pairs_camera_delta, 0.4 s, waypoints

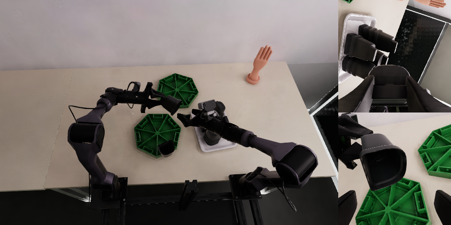R 82 6 919, -68 -30 67, 73 -20 65, 91. L -38 -63 948, 93 3 38, 28 -73 -62, 39. Camera 1010, -1 -50 -86

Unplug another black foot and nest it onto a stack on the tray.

R: position x=-6 y=+50 z=+12 rotation rx=-10.4 ry=+16.8 rz=-6.2 grip=+3 | L: position x=+46 y=+1 z=-17 rotation rx=+21.8 ry=+2.7 rz=+18.1 grip=-12
